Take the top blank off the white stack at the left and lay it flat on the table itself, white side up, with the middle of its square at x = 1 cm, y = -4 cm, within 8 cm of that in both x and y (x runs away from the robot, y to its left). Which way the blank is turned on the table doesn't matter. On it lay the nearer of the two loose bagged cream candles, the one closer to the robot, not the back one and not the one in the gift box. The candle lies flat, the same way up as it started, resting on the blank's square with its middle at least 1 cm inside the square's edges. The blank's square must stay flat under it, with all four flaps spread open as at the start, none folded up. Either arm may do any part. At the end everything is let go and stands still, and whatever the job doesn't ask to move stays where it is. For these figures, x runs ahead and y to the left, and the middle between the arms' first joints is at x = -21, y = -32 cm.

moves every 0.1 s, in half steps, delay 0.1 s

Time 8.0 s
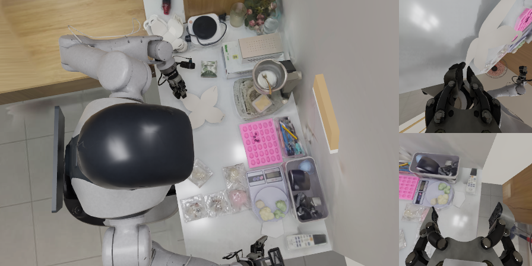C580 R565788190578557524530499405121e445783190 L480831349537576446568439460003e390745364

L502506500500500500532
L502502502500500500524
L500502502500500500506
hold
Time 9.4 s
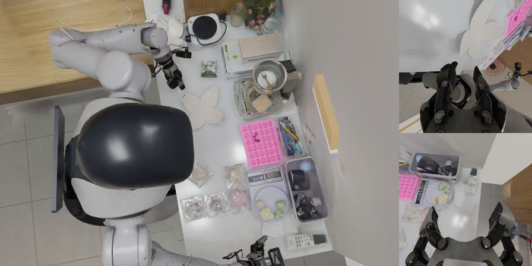C580 R565788190578557524530499405121e445783190 L476817356537576446568438460034e386737364

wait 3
R501500506e502500498
R504498523500494500500e505500497
R508496550498488500500e511498492
R510494575496482501500e516496486
R509494595494476501500e521494483
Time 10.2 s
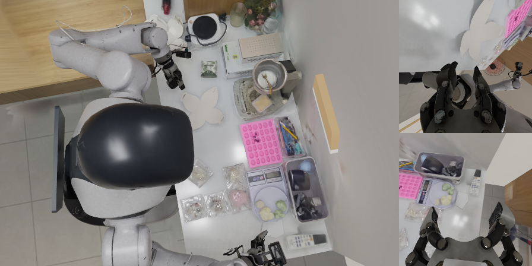C580 R566788197576558528535498407121e447783189 L476817356537576446568438460034e386737364

R504494612494472501500e526494480
R494500625491470503500e528492478
R480506635489466504500e528490476
R465516638489464506500e530488475
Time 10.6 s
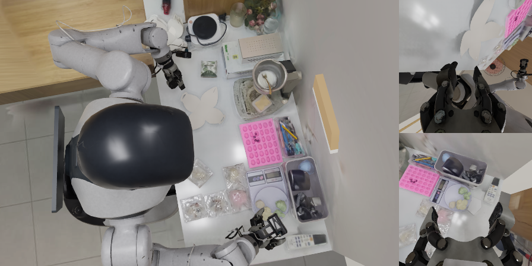C580 R566789220569561540553495415121e451781185 L476817356537576446568438460034e386737364

R452526636487464508500e531486473
R434536629485462508500e529484470
R420546617482462509500e529482470
R406556602480464511500e527480470
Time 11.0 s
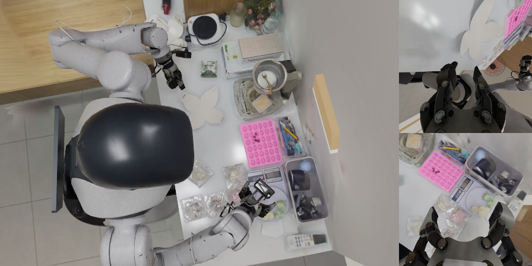C580 R555795247553569549573492432121e457779180 L476817356537576446568438460034e386737364

R397564585480466513500e527480470
R388570565479466515500e523478469
R383574546477468515500e521478471
R384572528478472513500e519478473
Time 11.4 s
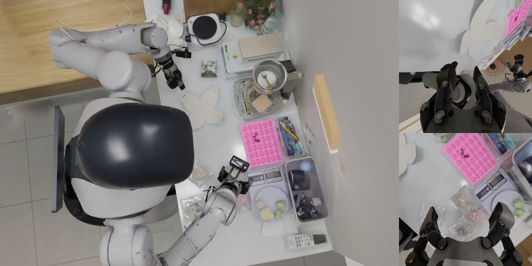C580 R533808264534580549588492453121e462775174 L476817356537576446568438460034e386737364

R389570510480474513500e517478472
R395566497480478513500e514480476
R407558487482482513500e513482480
R420548483484484512500e511484482
